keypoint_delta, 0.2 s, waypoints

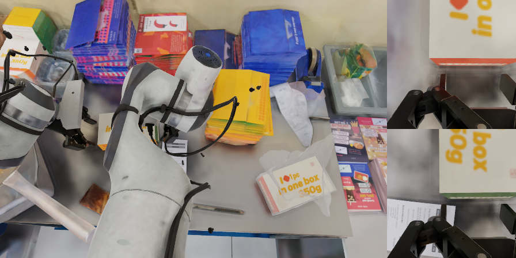R -91 720 322, -36 93 -7, -10 4 99, 73. L -314 731 309, 37 93 6, 11 2 -99, 72. Camera 753, 1 91 41, 100 -1 0

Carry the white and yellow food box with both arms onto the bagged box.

R496513511509507502506500511 L504503504490502498490506489
